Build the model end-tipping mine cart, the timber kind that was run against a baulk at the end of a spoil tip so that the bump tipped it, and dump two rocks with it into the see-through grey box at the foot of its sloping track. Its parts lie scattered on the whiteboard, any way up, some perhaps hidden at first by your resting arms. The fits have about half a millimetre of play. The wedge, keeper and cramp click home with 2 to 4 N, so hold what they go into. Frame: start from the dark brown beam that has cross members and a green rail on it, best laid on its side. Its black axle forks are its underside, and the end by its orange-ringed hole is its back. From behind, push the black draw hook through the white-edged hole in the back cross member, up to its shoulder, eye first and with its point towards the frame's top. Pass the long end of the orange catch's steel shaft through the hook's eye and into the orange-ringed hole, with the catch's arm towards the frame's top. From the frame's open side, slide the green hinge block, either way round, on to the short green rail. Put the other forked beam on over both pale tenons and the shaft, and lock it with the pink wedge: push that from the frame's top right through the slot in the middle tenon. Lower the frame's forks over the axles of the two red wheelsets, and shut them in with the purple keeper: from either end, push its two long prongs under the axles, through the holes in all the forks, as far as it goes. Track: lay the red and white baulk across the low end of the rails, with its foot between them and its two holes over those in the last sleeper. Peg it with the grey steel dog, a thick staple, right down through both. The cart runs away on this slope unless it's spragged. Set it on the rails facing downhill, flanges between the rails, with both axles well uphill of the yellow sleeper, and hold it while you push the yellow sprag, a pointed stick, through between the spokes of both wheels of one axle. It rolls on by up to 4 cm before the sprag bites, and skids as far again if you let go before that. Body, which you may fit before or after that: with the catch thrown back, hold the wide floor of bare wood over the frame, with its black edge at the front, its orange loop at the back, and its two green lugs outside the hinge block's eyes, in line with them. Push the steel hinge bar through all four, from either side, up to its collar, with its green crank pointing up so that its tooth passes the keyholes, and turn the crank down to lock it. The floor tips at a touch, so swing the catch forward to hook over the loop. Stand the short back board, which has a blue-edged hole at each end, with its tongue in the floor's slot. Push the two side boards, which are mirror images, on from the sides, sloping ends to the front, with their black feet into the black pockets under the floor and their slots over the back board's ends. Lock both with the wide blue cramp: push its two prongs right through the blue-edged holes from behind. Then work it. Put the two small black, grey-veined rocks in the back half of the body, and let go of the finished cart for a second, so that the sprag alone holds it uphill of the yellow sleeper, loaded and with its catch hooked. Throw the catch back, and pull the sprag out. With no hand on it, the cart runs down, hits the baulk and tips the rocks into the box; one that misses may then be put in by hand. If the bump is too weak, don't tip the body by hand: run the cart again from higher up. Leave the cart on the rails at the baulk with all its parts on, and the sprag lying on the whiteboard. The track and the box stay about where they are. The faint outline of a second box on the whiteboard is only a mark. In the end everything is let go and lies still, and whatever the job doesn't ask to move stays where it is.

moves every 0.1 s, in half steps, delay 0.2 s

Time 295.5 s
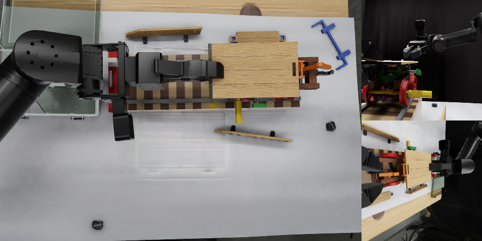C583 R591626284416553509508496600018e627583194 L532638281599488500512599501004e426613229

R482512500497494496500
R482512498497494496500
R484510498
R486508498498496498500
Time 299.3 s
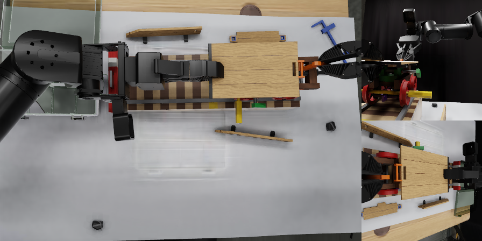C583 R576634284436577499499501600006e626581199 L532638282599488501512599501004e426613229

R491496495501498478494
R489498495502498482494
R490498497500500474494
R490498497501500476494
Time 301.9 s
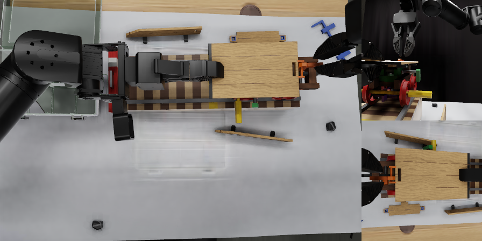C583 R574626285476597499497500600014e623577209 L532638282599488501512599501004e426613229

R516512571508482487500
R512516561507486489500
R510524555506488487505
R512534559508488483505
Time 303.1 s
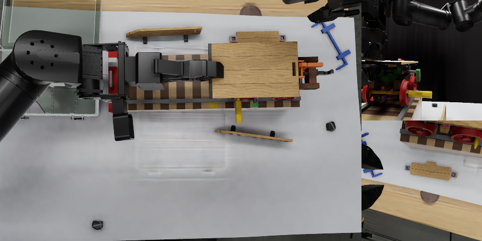C583 R578647315512599508482494598025e606581230 L532638282599488501512599501004e426613229

R498546486496516488500e478506515
R491550481494512489500e476506517
R497534490497508490500
R499524492497506494500
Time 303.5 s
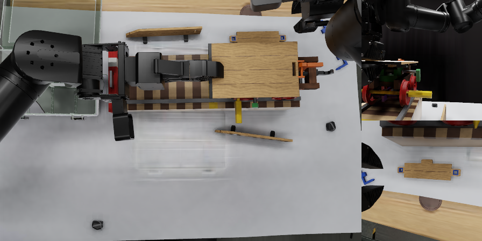C583 R577657312522597504491498600025e601584233 L532638282599488501512599501004e426613229

R501522490497504496500
R500522488498504498500
R498520488
R499518492500502498500e497494505
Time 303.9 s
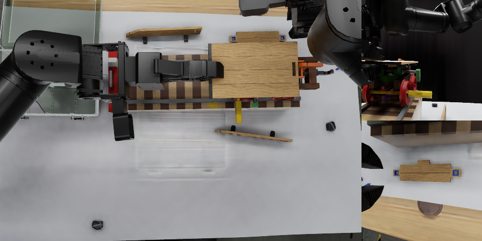C583 R577661311525597502495500600025e598585235 L532638282599488501512599501004e426613229

R497518492e497492506
R497512494500502498500
R497508496
R497504496
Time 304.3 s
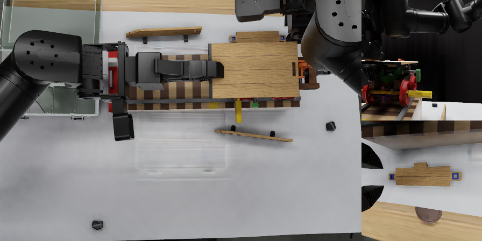C583 R577664309526597501497500600025e598585235 L532638282599488501512599501004e426613229

R499504496
R499504496
R499504496
R500504498
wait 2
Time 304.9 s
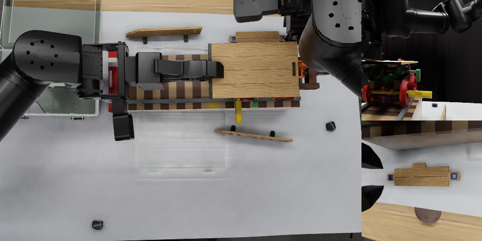C583 R577664309526597501497500600025e598585235 L532638282599488501512599501004e426613229

hold
R502516500
R504526499498500498500
R504528497
R500516500
R502514500
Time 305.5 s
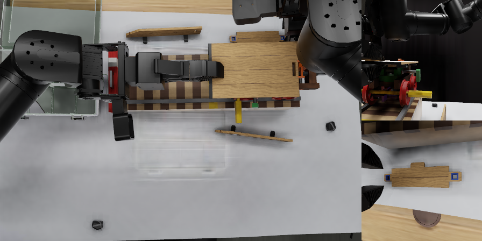C583 R578668309527596500497501600025e597586235 L532638282599488501512599501004e426613229

R502514502
R504516499
R504514499
R502514500
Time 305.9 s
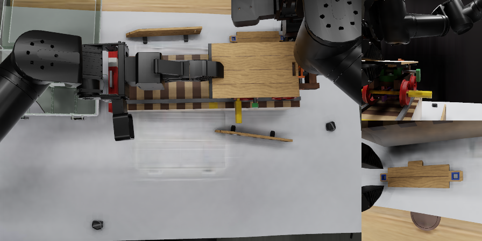C583 R578671309527596500497501600025e596587235 L532638282599488501512599501004e426613229

R500508500
R500506500
R500506500
R500504500500500500473
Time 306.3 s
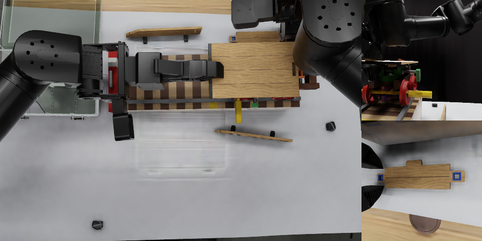C583 R579673309527596500497501600025e595588235 L532638282599488501512599501004e426613229

R498502500500500500473
R499502496498500500481
R499502496498500500487
R499502496498500500487
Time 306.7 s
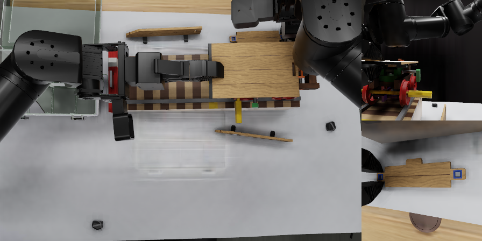C583 R579673310527596501497500600013e595588235 L532638282599488501512599501004e426613229

R499502496498500500487
R499502496
R499502496
R499502496
R499502496
R499502496
R499502496
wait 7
R500488498
R500474498
R505446507500504502490
R510424515499508504490
R508444517501506504490
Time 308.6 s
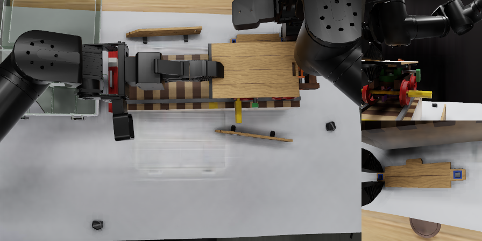C583 R579669307526596497498504600013e596587235 L532638282599488501512599501004e426613229

R502474516
R501492508
R501494508
R501494508
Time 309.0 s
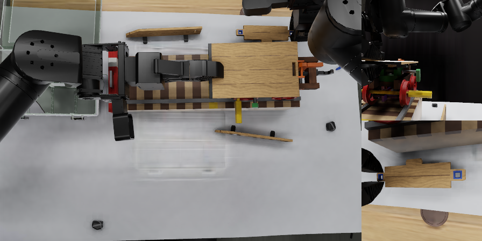C583 R580663309525597495500505600013e598584236 L532638282599488501512599501004e426613229

R501494508
R501494508
R501494508
R501494508
R501494506
R499496504
R498496502
R498496502
R500496502
R500498502
R500498502
R500498502
R500498502
R500496502
R500498502
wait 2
R511454505497510510490
R523410509495522521490
R528390516508518527490
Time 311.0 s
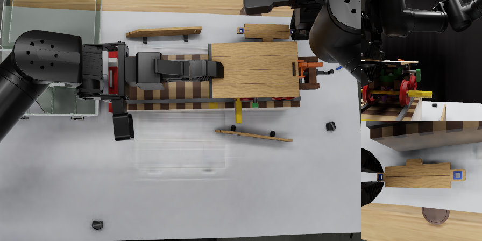C583 R580660308522597493502507600013e600582234 L532638282599488501512599501004e426613229

R517402508516506530490
R504424499522494529490
R496440499528486524490
R491458491527480521490e558480438
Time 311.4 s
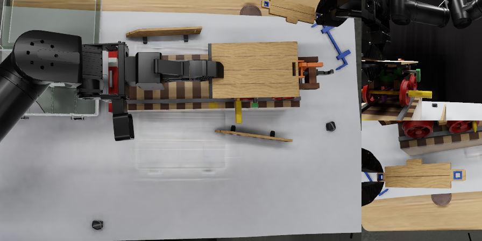C583 R584639311499600505507495600013e611575226 L532638282599488501512599501004e426613229

R488464489527478519490e550482439
R490468489526478515490
R488474487526476515490
R488480487524474515490
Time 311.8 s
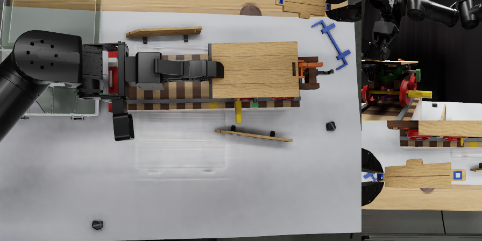C583 R582631310485597522495478597013e620572216 L532638282599488501512599501004e426613229

R490480487524476515490
R488482487524476515490
R486486488524476513490
R488488487524476513490
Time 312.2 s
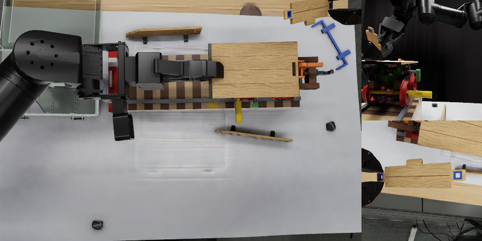C583 R579626309470588536481458589013e626570205 L532638282599488501512599501004e426613229

R488490487524476515490
R492492489524476515490
R492494489522476513490
R492496489522476513490
